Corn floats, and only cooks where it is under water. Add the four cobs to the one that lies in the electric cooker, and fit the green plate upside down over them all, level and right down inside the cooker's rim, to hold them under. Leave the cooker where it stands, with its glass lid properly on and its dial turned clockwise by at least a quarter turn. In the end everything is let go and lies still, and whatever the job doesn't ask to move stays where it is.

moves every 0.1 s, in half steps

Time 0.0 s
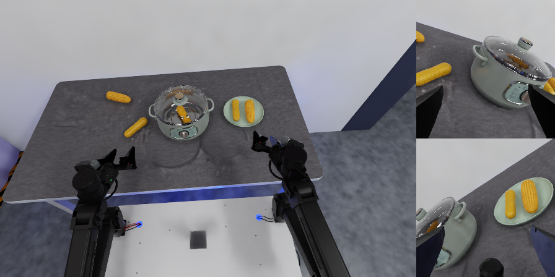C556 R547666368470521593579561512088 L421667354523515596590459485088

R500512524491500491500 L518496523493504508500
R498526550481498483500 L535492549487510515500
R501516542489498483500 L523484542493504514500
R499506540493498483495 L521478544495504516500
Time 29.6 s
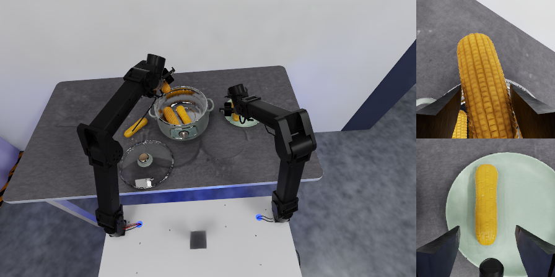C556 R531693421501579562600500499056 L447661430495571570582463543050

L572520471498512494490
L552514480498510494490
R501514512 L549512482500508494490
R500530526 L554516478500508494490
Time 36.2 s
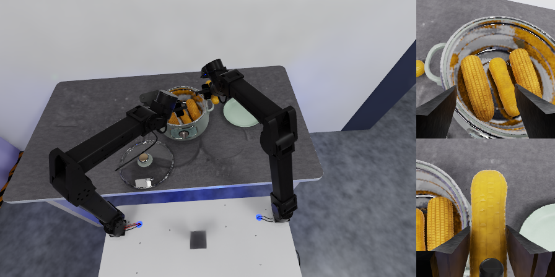C556 R499670427479578559596506527035 L455664399496563577597486517059

R426500475496484502490 L468508502494532506500
R426502475496484502490 L464512501494532506500
R426506473496484502490 L466514502494532506500
R424508472496486504490 L464516501494532506500
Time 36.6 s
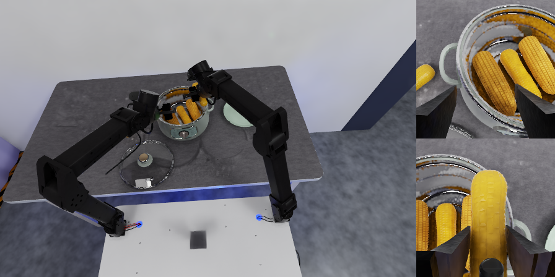C556 R486669423473578556593506537035 L446667398506568573599490501059

R424506474496486504490 L460520503496534506500
R426506475496486504490 L460520503496534506500
R429520477496488502490 L456524503496534506500
R433534479496490502490 L452528501496536506500
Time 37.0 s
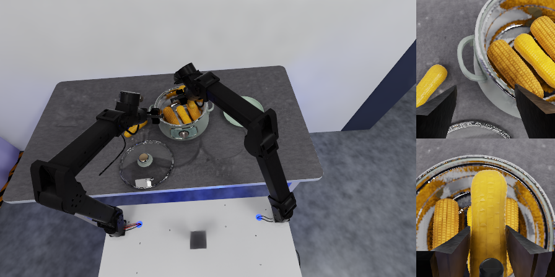C556 R472670419467578553589508544035 L435673398515572568599493485059

R441538484496492502490 L456526501496534506500
R454544493 L456526501496534506500
R464550499 L452532499494536506500
R470554502 L452534499494532506500
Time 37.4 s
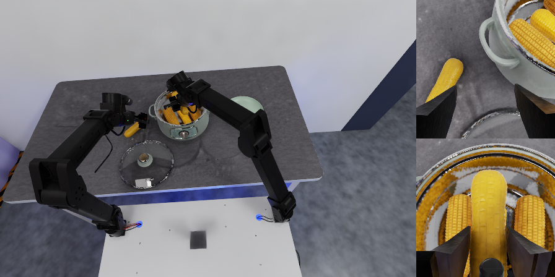C556 R465677417465578551588508547035 L424679398523576561595496469059

R476554500 L454532499496534506500
R480548501 L450528500496536504500
R482544501 L452524501498534504500
R486540499 L454526501496534504500
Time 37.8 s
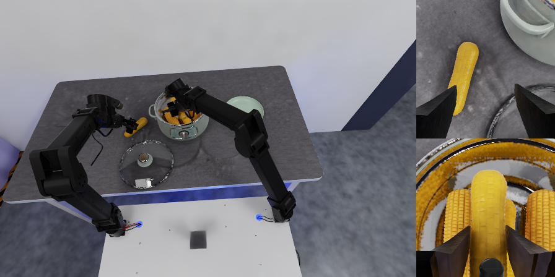C556 R462685417465579551588508547035 L412686398529580552588498453059

R488536499 L452528501496536504500
R492530499 L454526501498532502500
R492524499 L462522499498530502500
R492520497 L466520502498528500500
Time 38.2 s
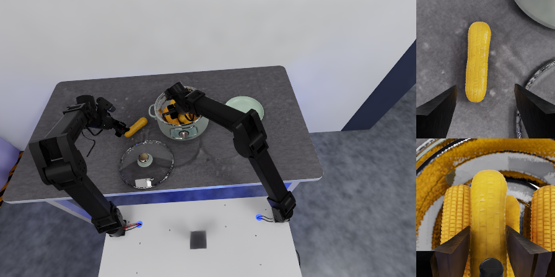C556 R462688417465578552588509546035 L402692398534583544580499440059

R494514498500500500514 L484510501500520498500
R496514498498500500510 L500500498502512496500
R496512498498500500508 L512492503504508494500
R496512498 L512492505504504494500
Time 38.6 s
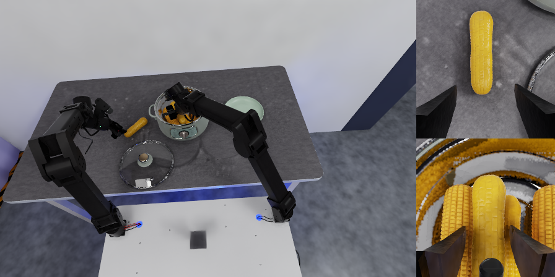C556 R461689417465578552588508546044 L399694397535584541577500436059

R496512498 L512492505502504494500
R496512498 L510492505502504494500
R503482486 L508494503502502494500
R512454475 L504500500
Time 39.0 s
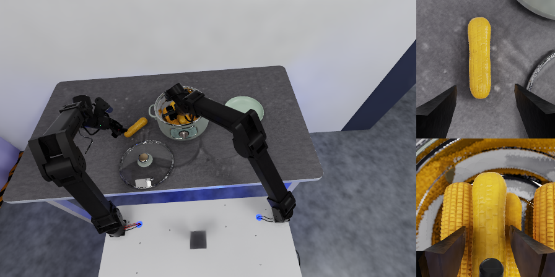C556 R462688416466579551588509546044 L400692398537583542576499435059

R520432469
R526428472
R530438474500500496500
R532438478
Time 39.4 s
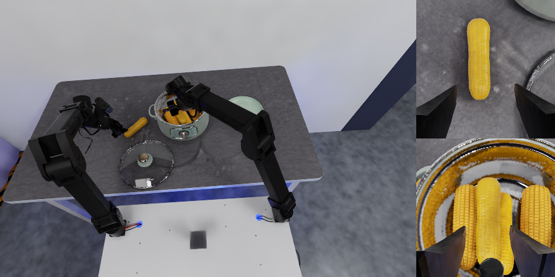C556 R466675412465578552588509546044 L400692398538583542576498434059

R531438482
R529446486
R527458490
R517478493
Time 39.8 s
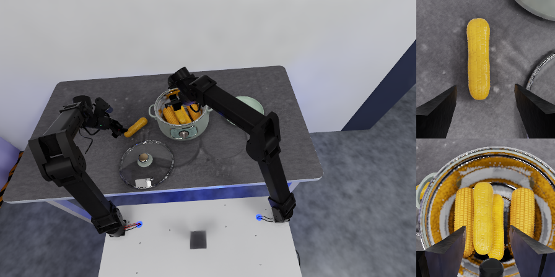C556 R470665410466578552588508546044 L401692398538583542576498434059

R515482493498500496500
R513480493
R515478493
R514484495
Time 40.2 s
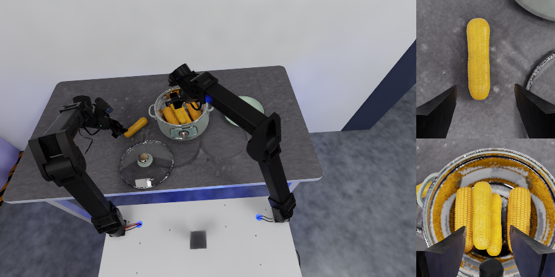C556 R471662408466579552588508546044 L401692398538583542576498434059

R514482495
R512480497
R512482497
R512484495
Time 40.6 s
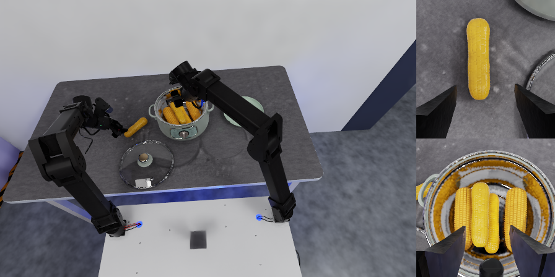C556 R473659408467579552589507546044 L401692398538583542576498434059

R510488497
R506492498
R504494498
R504496498
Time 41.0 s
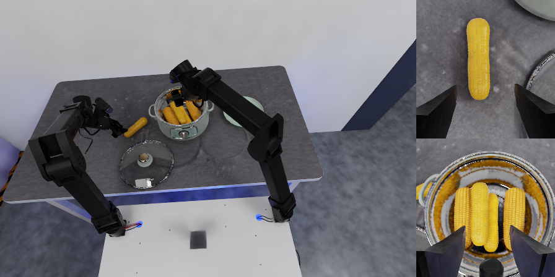C556 R473658408467579552589507546044 L401692398538583542576498434059

R504498498
R504498498
R504498498
hold
hold
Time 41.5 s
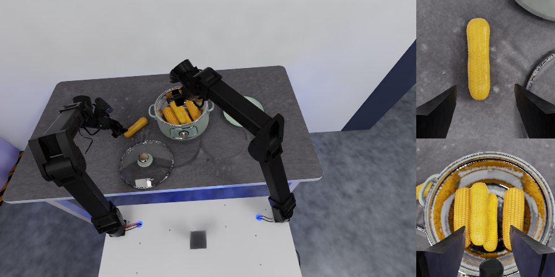C556 R473657408467579552589507546044 L401692398538583542576498434059

hold
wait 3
R528512504496506504500 L505516512504500498500
R554524506489510507500 L508534525506500494500
R541514509493510508500 L507526521506500496500
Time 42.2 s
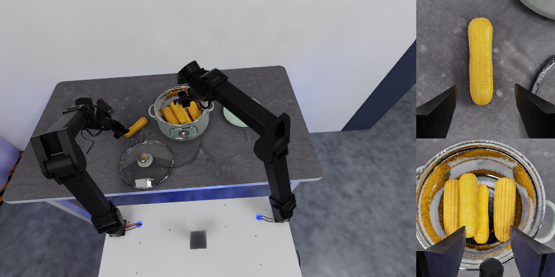C556 R481661408469581550590509542044 L401697400539581543576498435059

R537512509493510512500 L510524523506498496500
R544518505491510513500 L514528529508498495500
R563524511487514515500 L518540533509498493500
R539512509493510512500 L510524523506500496500
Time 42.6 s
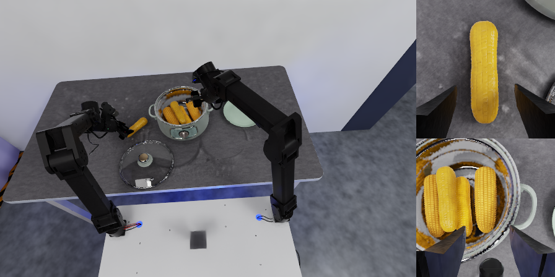C556 R492665409468582547593517534044 L403703404541578546576498435059

R536512507493510512500 L511518521504500498496
R544518505489510513500 L515522521
R563524511487514515500 L518530523
R539514509493510512500 L511516515
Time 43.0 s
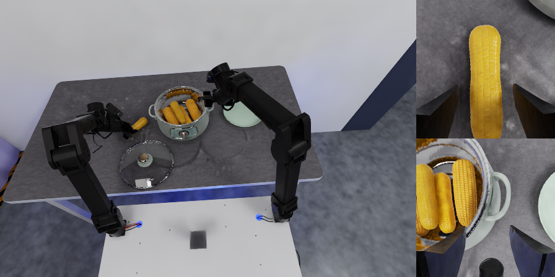C556 R502669410467584544594525525044 L406707408543577547576498435056

R534512504493508512494 L505512510
R544516505489510513494 L505512510
R565524511487514513500 L507516513
R540514507491510509500 L503512508
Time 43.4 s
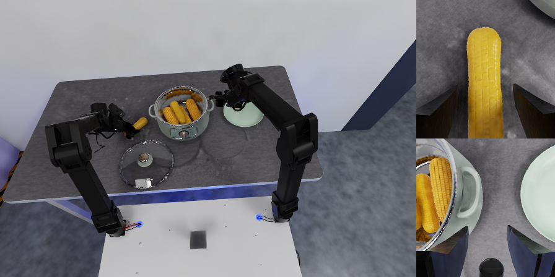C556 R512674411465584540594532515039 L407710409543577547576498435056

R536514505491508511500 L500506506
R546518503489508513500 L498502506
R568526509487514513500 L498504506
R538514507493508510500 L498504504
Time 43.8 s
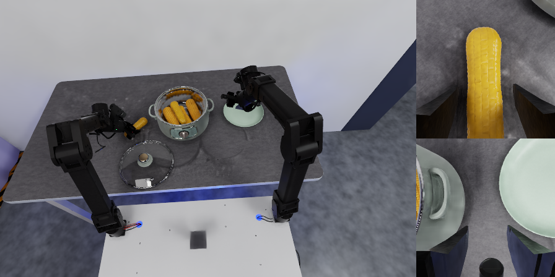C556 R523678412462585537592539505039 L408711409543577547576498435056

R534514504493506510500 L498500504
R546518505491508513500 L498500504
R568528509487514513500 L498500504
R540518505491508509500 L498500504
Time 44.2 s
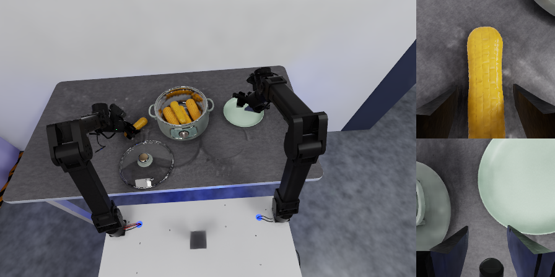C556 R533681414460585535589545495039 L407711410542577547576498435056

R534520502489506509495 L498500504500498502460
R546524503487506511495 L500498502500500502460
R568532507485512513500 L500498502500500502460
R540516505491508507500 L500500500500500500466
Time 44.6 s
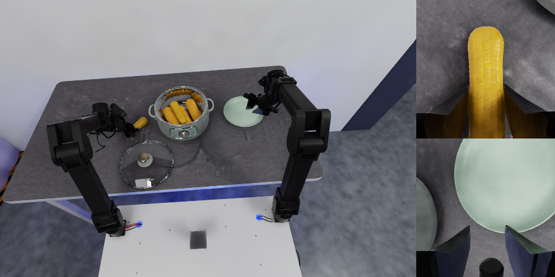C556 R544687414457585531586549485034 L407711410541578547576499435034

R534514504491506509500 L500500500500500500466
R546518505489508511500 L500500500500500500466
R568528507485512513500
R540518503491506509500
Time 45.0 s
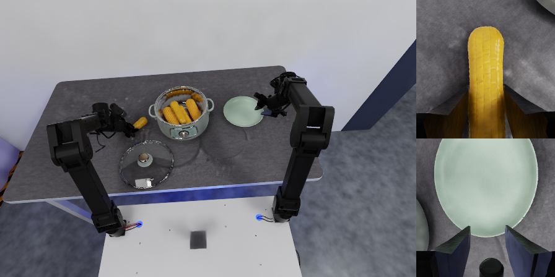C556 R554691415454584528581552475034 L407711410541578547576499435034

R534516502491506509500
R544520505489508513500
R564528505485512513500
R558526504487510511500 L502470500
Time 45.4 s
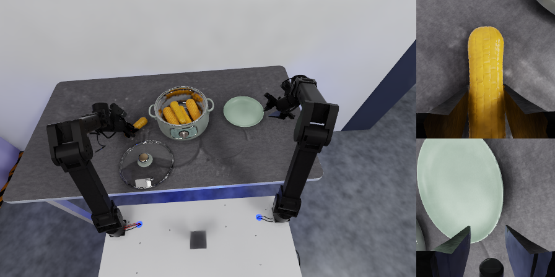C556 R564695416451583526576555465034 L407710410541578547576499435034

R544520503489508511500 L502440500
R524512502493504510500 L502444500
R506504498496500506500 L506444498502492500490
R494498500 L512440497500486498490
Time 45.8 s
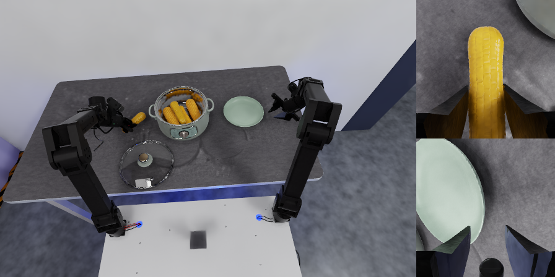C556 R570697417449583524573556461034 L408700410540578549578499437034

R492498501 L512426501502482498490
R492500499 L508444501500486500490
R492500499 L506456498500488500490
R494500500 L508462499500488500490
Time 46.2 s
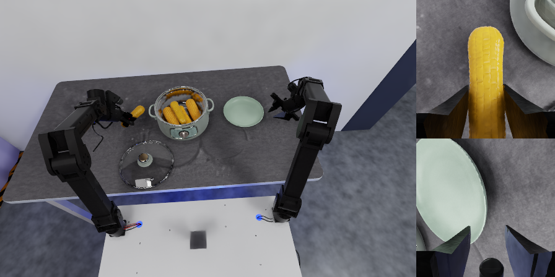C556 R569697417448582524572557461034 L410690411536577552583499444034

L508460501502488500490
L506464502502490500490
L502470500500492500490
L502476500500494500490
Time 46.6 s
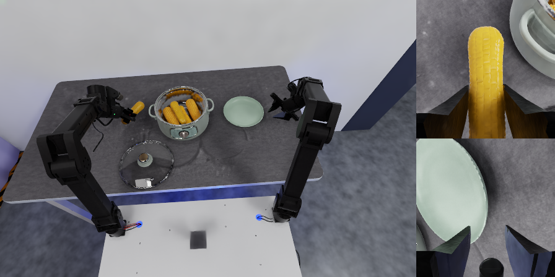C556 R569697417448582523572557461034 L412684411534577554585500448034

L502478500
L502478500502494500490
L502478500502494500490
L502478502502494500490
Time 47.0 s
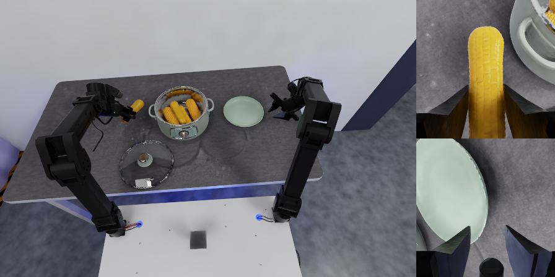C556 R569697417448582523572557461034 L412682411532577555587499450034

L502484502
L500488502
L498492500
L498492500
L498492500
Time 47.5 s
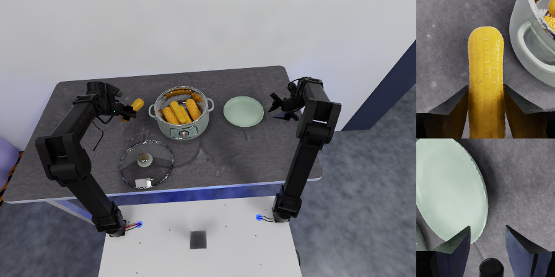C556 R569697417448582523572557461034 L413680411532577555587499451034

L498494500
L500496502
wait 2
R485522507 L528488504502488500490
R471546514 L554478506504478500490
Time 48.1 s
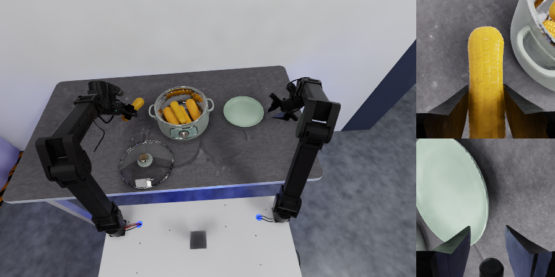C556 R567699417448582523573557462034 L416679411529577557589501455034

R475542512 L548482505504482500490
R483532511500504500490 L544486505502478498490
R487530513502504498490 L550486506502470500490
R481536513500502498495 L568478505504470498490
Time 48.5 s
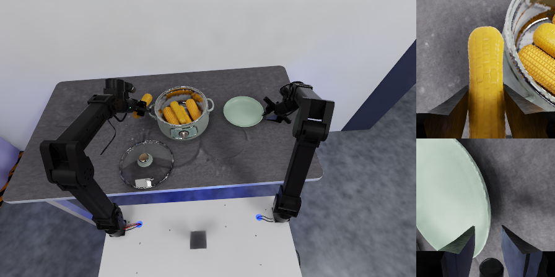C556 R562706419447582523572558462025 L427675412520575562594502467034

R485532509500502498492 L566476507504468498490
R491526507500504498492 L559474510504464498490
R495522508500504498495 L557474510504464500490
R498518506 L560484506502464500490
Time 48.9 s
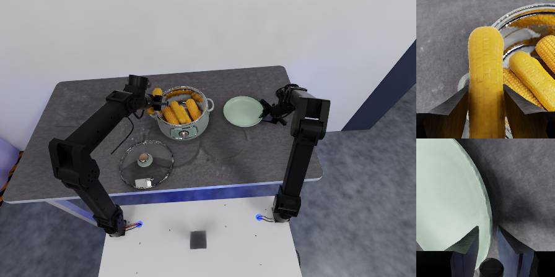C556 R559710420447581524572558462018 L441669413508573568599503485034

R502512504 L560486506502460500490
R504508502 L548490505502466500490
R504506500 L548496505502464500490
R504504500 L552496506502460500490
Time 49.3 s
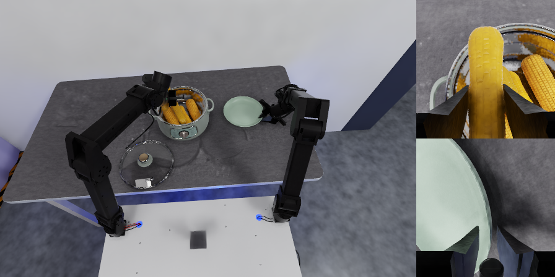C556 R559711421447581524572558461017 L453666415494572570600502506034

R504506500 L542500503502466502490
R504506500498502498483 L540510501502464502490
R502504500500500498483 L542514505504456502490
R500502500500500498495 L544528503504452502490
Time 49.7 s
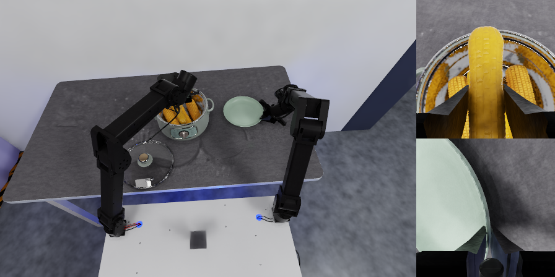C556 R559711421448582524572558461004 L465666416479570568596501528034

L536538503504452504490
L519554511502466506490
L513566517500482506490
L507552517502492504490
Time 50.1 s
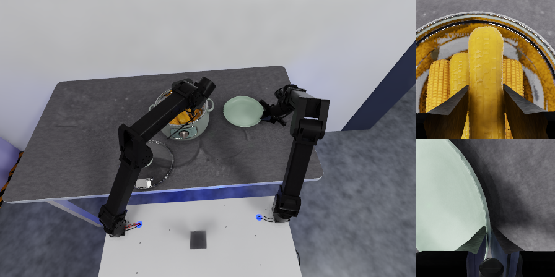C556 R559711421448582524572558461004 L471676418468570564590501544034

R500480500 L507552519504496504490
R500458500 L506560523504498504490
R492434499506504506497 L505564518500498506490
R480418503513508515497 L501556512500498506490
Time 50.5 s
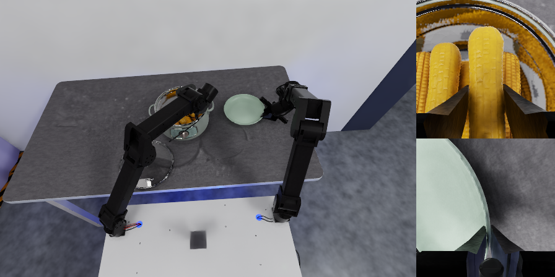C556 R559705420449582526572557460004 L473685421468569565590501544034

R468412504518514523497 L496534506
R462414505522516528497 L496520504
R467430508518512523497 L494514502
R469430512520512522497 L494514500498500506514
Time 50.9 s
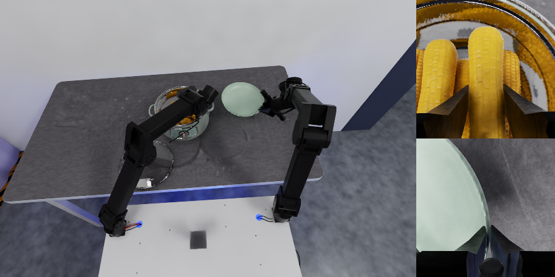C556 R554693421444573539561568460004 L474687422468569565590500545034

R465424508522514524497 L494514500498500506511
R469428508520510522497 L494514498498498506508
R469422510522512524497 L496516498
R467422508522514526497 L494516498
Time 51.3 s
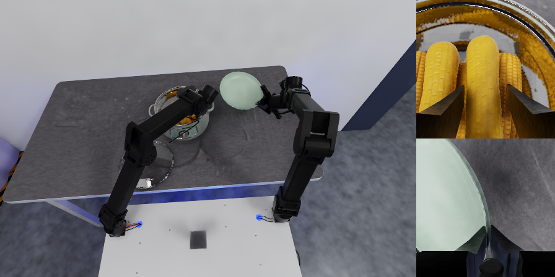C556 R549683421442562552550578462004 L473687422466567566589500546043

R469428508520510522497 L496516496
R471422510522510522497 L498514496
R469418506524514524497 L498514496
R473426506523510520497 L500514496
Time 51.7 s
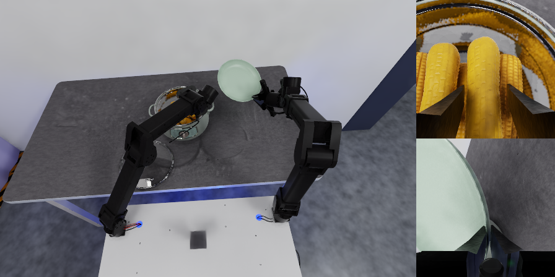C556 R544671421440548563537587468004 L473687423466567566589500546043

R473416510525514520497 L507488480
R469410508526518522497 L514464467
R463394507530520526497 L514432443
R465388508532520526497 L513402435500502496500
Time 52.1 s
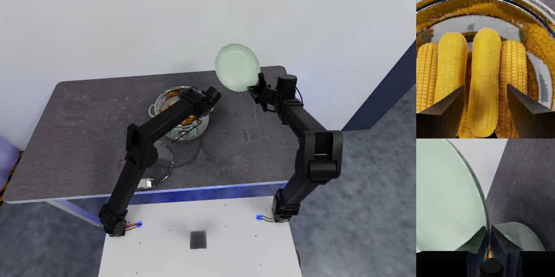C556 R537658422443531576522595477004 L475683415464570562590507544043

R467390508532520526497 L497382432503500492500
R468392506532522528497 L483376433505496490500
R472398504530520526497 L478392438503496490500
R474400502528520524497 L482408447503496492500
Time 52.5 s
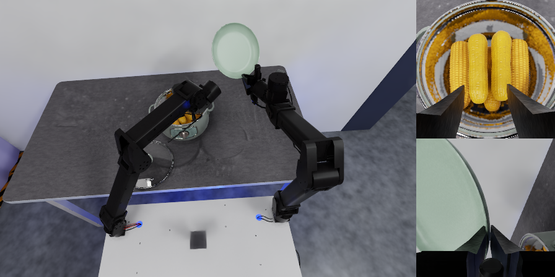C556 R530642423450511586506599491004 L473666402466572560590506543043

R488432501519512515497 L488438469504496494500
R500458500511506509497 L491462487506496494500
R506474500508502503497 L496474500508496495500
R504476500508500503497 L496474504508498495500
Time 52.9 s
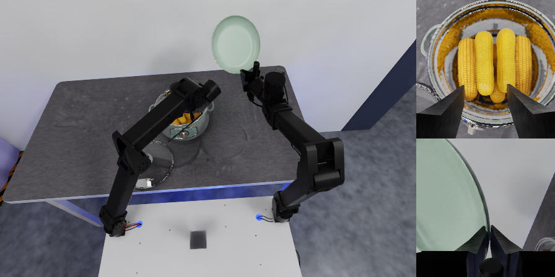C556 R529639423453506588501600494004 L472663399466573559590507543043

R502476500508500501497 L496472504508498495500
R502476498508500501497 L498472504509498493500
R502480498506500500497 L498478504508498495500
R502486500 L498486504506498496500
